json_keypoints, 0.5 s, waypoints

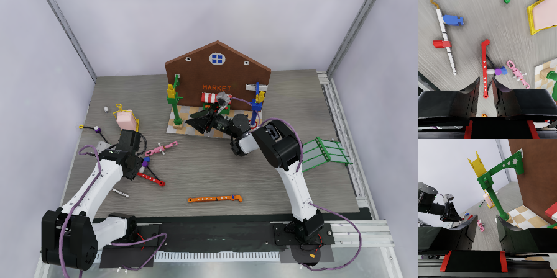R 416 87 131, 38 89 24, 84 -23 -49, 46. L 231 304 75, 36 35 -86, 89 -41 21, 28. Camera -162 7 966, 50 1 -87, -1 -100 -2
{"right": {"points": [370.8, -20.3, 102.9, 388.3, 94.6, 147.6, 444.4, 79.4, 115.3]}, "left": {"points": [187.1, 262.0, 178.8, 252.1, 293.7, 80.0, 209.3, 313.5, 70.0]}}

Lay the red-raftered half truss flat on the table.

{"right": {"points": [371.0, -20.4, 103.2, 388.4, 94.6, 147.9, 444.5, 79.3, 115.6]}, "left": {"points": [190.7, 267.3, 166.9, 252.6, 300.5, 66.7, 209.5, 320.2, 58.2]}}
